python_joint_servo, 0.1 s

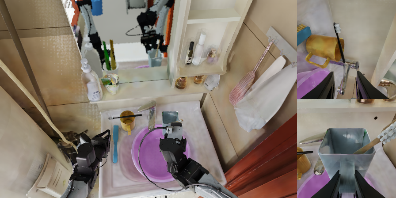R joints 36 63 47 -12 41 18, 330 -146 254, 92 -14 -35, -14 -99 3, 18. L joints -13 77 32 29 10 -87, 389 135 179, 89 -37 -28, 26 -11 96, 31. Camera -26 2 958, 61 -8 -79, -13 -99 0
right.servo_j([0.630, 1.094, 0.820, -0.215, 0.723, 0.310])
right.gripper.move(0.018)
left.servo_j([-0.220, 1.342, 0.552, 0.502, 0.174, -1.514])
left.gripper.move(0.031)

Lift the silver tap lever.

right.servo_j([0.626, 1.092, 0.567, 0.028, 0.672, 0.300])
right.gripper.move(0.000)
left.servo_j([-0.412, 1.484, 0.711, 0.495, -0.030, -1.582])
left.gripper.move(0.030)
